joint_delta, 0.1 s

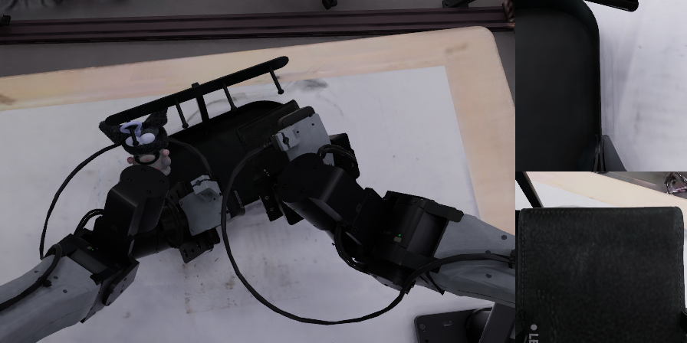R joints 55 83 44 -9 23 23, 269 -48 106, 68 28 -67, 38 -92 1, 88. L joints -38 88 24 21 27 23, 220 44 32, 24 -75 -61, -96 -30 -1, 3. Camera 92 16 696, 27 -3 -96, -11 -99 0

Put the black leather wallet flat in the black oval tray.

R500500500499501500489 L500503500509500501523
